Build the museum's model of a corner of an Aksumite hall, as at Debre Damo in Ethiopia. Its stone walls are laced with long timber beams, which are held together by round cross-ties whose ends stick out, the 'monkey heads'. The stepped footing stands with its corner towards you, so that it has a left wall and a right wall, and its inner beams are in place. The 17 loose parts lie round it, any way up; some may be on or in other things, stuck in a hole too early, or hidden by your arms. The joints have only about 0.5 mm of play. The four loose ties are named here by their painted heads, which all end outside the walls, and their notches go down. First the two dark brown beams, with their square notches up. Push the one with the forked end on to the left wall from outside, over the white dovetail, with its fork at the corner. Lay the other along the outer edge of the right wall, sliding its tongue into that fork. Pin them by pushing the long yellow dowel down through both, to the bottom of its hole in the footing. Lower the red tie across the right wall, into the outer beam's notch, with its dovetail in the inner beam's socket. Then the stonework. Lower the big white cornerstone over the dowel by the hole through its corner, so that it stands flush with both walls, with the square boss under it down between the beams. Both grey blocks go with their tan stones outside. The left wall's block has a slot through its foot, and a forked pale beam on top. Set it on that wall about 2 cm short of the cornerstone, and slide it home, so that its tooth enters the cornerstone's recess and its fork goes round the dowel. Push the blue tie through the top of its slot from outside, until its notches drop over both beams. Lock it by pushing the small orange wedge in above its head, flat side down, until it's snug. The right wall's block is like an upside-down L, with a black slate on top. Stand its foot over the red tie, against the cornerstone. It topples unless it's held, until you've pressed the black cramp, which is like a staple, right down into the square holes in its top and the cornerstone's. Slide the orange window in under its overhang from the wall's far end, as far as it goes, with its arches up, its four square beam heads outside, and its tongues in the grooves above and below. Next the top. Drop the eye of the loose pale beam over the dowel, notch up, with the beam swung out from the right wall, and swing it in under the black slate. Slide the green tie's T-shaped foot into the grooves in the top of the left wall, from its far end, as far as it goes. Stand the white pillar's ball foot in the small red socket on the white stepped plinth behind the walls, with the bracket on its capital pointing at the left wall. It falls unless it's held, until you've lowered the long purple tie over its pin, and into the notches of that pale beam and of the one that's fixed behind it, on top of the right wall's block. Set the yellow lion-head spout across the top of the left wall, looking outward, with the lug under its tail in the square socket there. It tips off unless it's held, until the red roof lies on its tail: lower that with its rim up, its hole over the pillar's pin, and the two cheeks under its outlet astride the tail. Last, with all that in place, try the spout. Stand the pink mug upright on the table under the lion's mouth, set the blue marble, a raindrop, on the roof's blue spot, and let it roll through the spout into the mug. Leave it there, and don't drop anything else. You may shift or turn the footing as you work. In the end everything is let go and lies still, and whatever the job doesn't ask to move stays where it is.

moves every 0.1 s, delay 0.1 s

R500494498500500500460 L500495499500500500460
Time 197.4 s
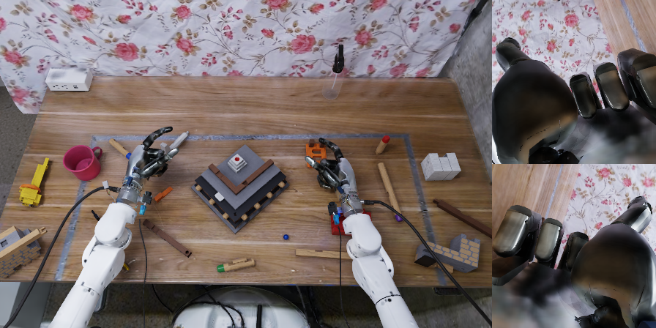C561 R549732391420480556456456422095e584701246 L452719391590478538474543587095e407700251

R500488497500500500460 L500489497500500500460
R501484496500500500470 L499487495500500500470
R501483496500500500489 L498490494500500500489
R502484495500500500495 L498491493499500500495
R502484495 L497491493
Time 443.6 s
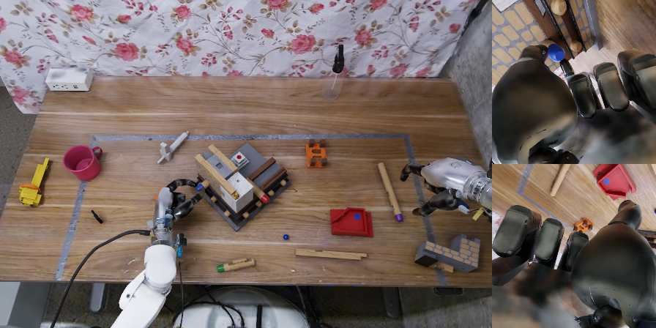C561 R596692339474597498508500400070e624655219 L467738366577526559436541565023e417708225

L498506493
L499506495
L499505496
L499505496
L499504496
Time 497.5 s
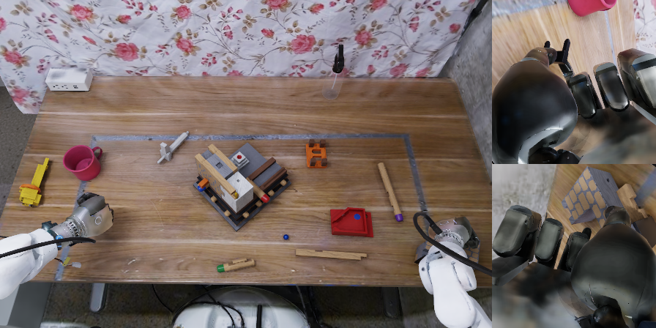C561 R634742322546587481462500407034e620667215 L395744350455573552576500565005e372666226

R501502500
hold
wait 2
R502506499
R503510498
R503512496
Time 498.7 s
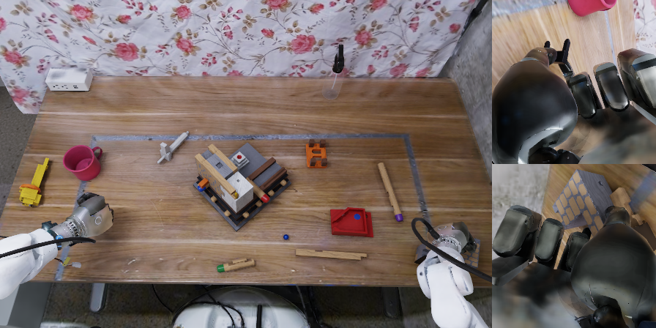C561 R636747321546587481462500407034e619670214 L395744350455573552576500565005e372666226

R503507499
R502505499
R501502500
hold
hold
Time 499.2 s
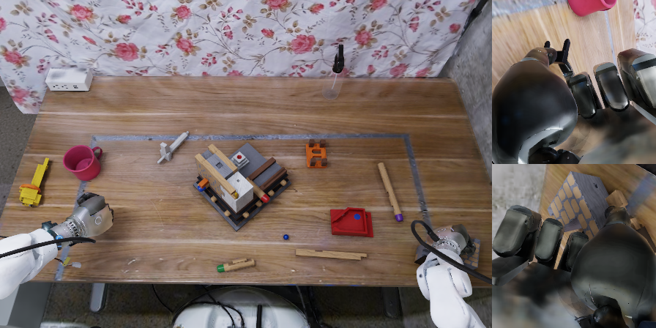C561 R636749321546587481462500407034e618670213 L395744350455573552576500565005e372666226

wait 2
R501500500500500499465
R501499500500500499465
R500500499500500500483
R500500499500500500483
R500500500500500500483
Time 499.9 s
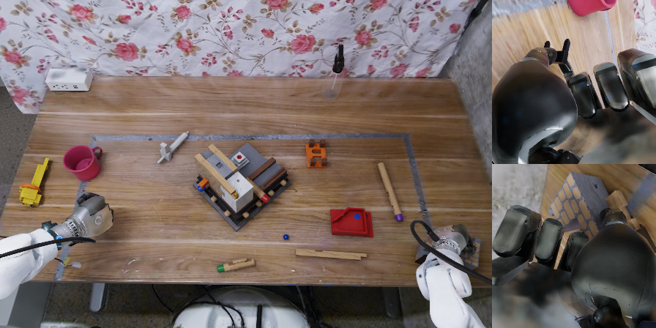C561 R637749321547586481462500407022e619670213 L395744350455573552576500565005e372666226

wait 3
R500490500
R500480500
R500472502
R500470503
R500481503
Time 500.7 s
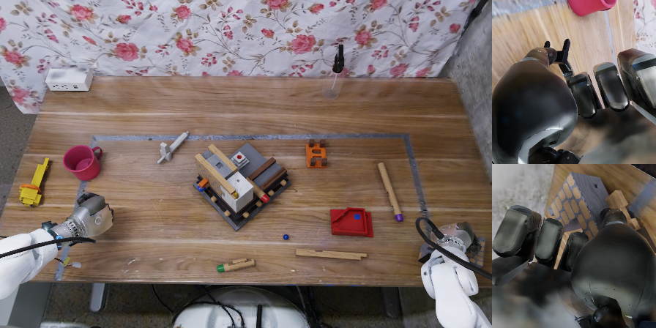C561 R637741320546587480462499408022e620667213 L395744350455573552576500565005e372666226

R500491503
R500498501
R499498501
R499498501
R500498501
hold
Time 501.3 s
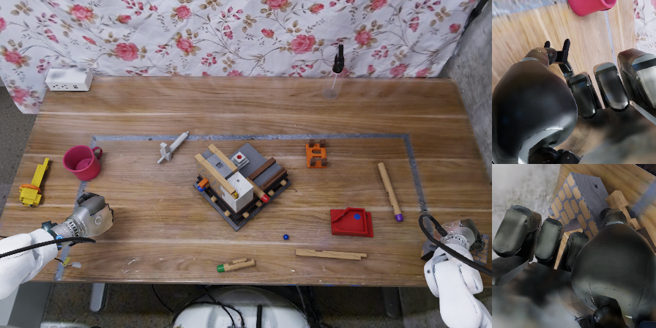C561 R637739321546587481462500407022e620666211 L395744350455573552576500565005e372666226

hold
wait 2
R502482502504496504490
R505465505509491507490
R503459509513490508490
R498464510513490509490
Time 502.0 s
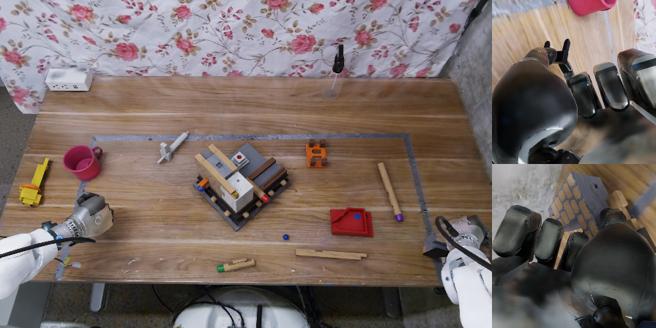C561 R636730323541591495472507404022e620664205 L395744350455573552576500565005e372666226

R485475512509492507490
R478480515506495504490
R469485517505495504490
R477489513504497503490
R478495512500501508490
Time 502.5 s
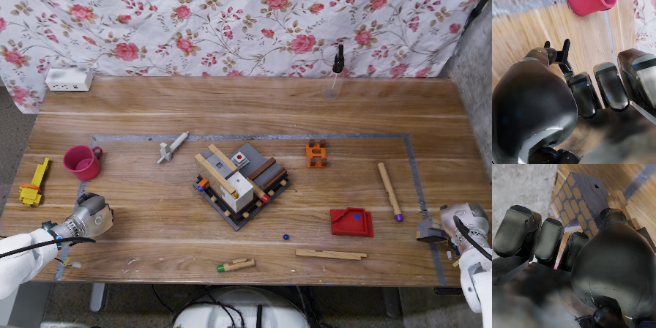C561 R626721330533594509481516403022e619665201 L395744350455573552576500565005e372666226

R474498513497504513490
R475498515495505515490
R481501513494507516490
R485502512493508517490
R485502512492508517490
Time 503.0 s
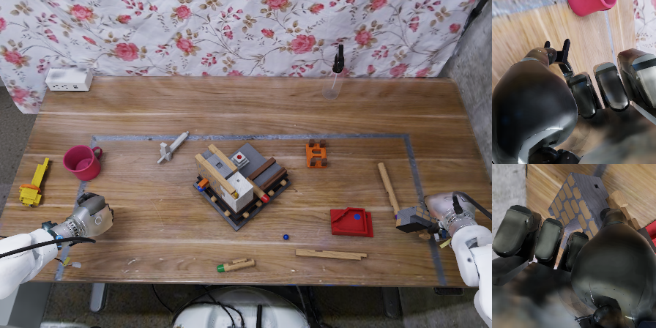C561 R614722335506600498470500405022e620665212 L395744350455573552576500565005e372666226

R486500513492507517490
R487499513492507517490
R488499512492508516490
R488499512492508516490
R488498512492508517490
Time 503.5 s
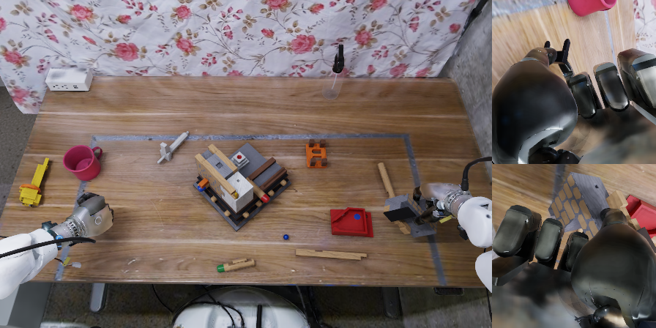C561 R607722340475596485462476411022e621665226 L395744350455573552576500565005e372666226

R489498512491508517490
R489497512491508517490
R489496512491508517490
R488496512491508517490
R488496512491508517490
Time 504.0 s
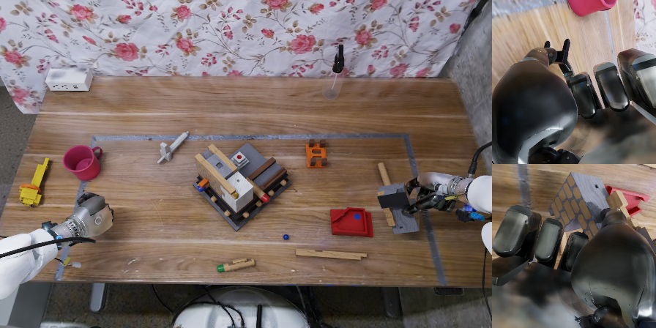C561 R601721345446581476461451422022e620665238 L395744350455573552576500565005e372666226

R487496511491508517490e497495524
R487496511491508517490e498491523
R490496509491508516490
R489496508490508517490
R486495508490507518490
